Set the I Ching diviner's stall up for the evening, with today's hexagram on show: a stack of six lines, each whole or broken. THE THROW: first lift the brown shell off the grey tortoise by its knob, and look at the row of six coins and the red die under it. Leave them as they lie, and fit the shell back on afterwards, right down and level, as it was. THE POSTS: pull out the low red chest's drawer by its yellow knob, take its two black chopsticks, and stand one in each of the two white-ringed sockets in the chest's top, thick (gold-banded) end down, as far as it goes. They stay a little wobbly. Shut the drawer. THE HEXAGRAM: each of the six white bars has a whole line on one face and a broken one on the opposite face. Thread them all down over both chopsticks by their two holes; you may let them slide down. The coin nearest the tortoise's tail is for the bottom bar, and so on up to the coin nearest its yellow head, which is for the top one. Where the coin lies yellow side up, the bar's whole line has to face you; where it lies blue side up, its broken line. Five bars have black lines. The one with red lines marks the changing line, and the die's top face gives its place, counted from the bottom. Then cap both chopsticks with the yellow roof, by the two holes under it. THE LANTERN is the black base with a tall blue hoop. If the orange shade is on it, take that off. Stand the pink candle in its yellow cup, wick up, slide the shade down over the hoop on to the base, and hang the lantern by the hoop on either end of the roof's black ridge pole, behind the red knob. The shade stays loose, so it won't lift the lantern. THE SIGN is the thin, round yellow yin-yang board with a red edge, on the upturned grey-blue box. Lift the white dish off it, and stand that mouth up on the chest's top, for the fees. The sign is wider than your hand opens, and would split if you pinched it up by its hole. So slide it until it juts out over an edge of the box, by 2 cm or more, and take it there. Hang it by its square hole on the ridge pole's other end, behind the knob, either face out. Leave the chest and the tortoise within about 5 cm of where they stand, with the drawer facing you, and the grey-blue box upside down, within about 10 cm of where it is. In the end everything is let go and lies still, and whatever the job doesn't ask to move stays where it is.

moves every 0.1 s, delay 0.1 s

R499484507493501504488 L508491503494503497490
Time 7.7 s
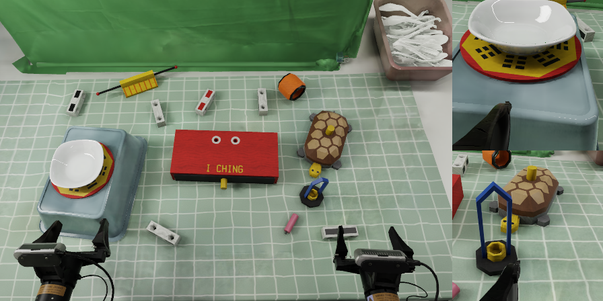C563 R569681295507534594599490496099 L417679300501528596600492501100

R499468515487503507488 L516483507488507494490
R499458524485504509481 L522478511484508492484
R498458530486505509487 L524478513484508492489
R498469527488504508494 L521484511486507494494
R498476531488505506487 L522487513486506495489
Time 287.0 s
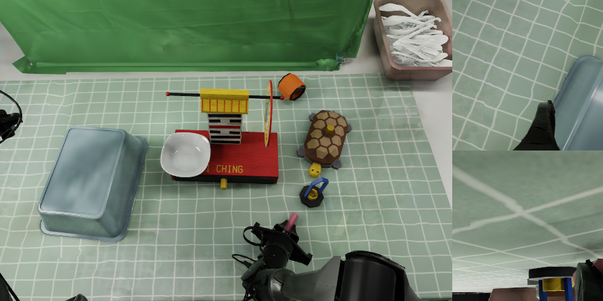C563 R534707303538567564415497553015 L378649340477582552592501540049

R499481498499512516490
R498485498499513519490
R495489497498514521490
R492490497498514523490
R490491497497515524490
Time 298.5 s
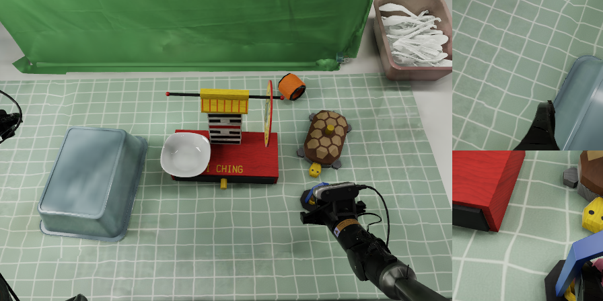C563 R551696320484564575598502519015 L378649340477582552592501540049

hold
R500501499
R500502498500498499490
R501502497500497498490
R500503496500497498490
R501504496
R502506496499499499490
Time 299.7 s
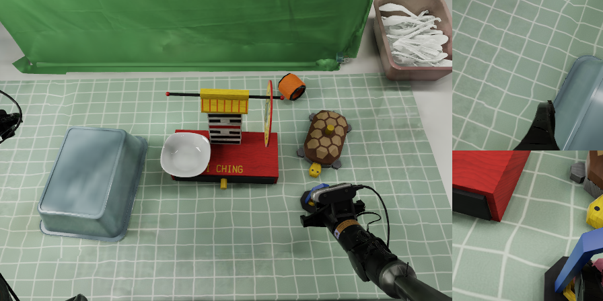C563 R551698320482565574597498526015 L378649340477582552592501540049

R501512498497501500490
R501509498
R501508497
R502508496497501500490
R502508496497501500490
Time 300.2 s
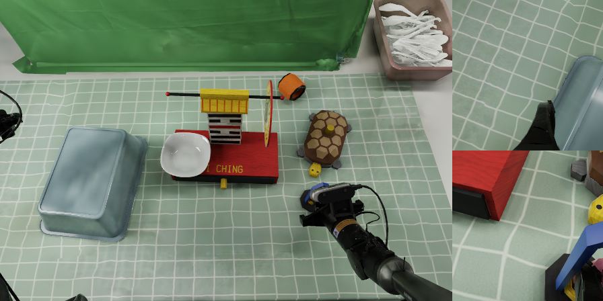C563 R551699320482565574597498525015 L378649340477582552592501540049

R502508496497501500490
R501508496497501500490
R501508496497501500490
R502508496497501500490
R502508495497500500490
R502506495
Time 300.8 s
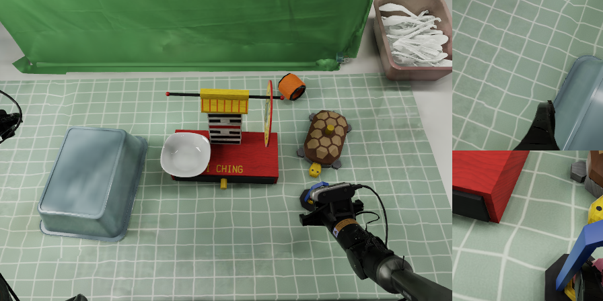C563 R551699321482564574597499525015 L378649340477582552592501540049

R501506495
R501507495497500499490
R501507495497500499490
R501506495497500500514
R502506495
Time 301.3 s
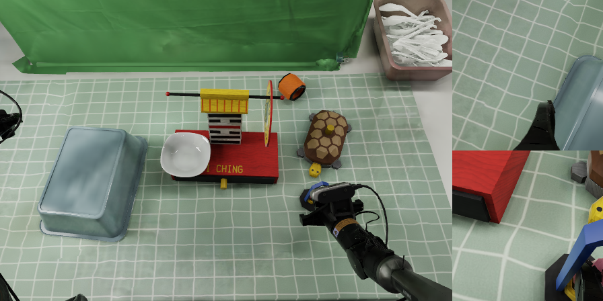C563 R551699321482565574597499525018 L378649340477582552592501540049

R502506495
R501505495498500499496
R500505495
R501505496
R500497502
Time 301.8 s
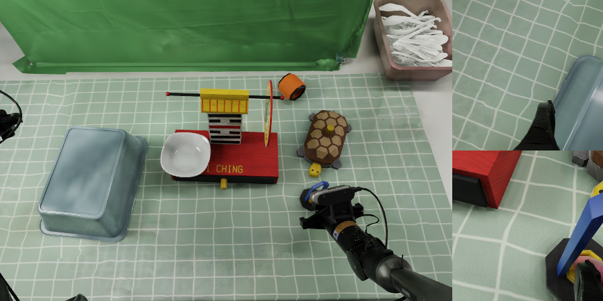C563 R551702318483568571597499524016 L378649340477582552592501540049

R499494504
R499494504
R499494504
R499494504
R499495504
R499495504
R499495503
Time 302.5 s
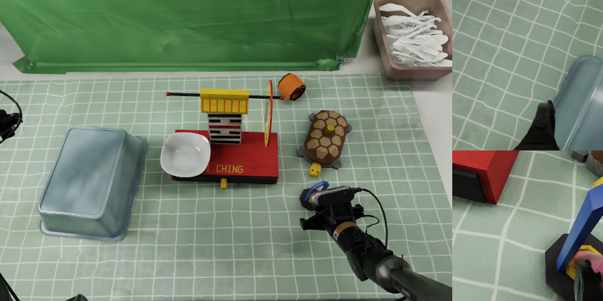C563 R551702319483568571597499524016 L378649340477582552592501540049

R499496503
R499498502
R499499502
hold
hold
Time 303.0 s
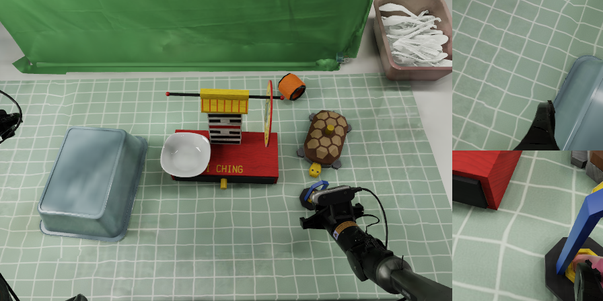C563 R551701319482567572597499524016 L378649340477582552592501540049

hold
hold
hold
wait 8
R500500499499500500506
R500500499499500500506
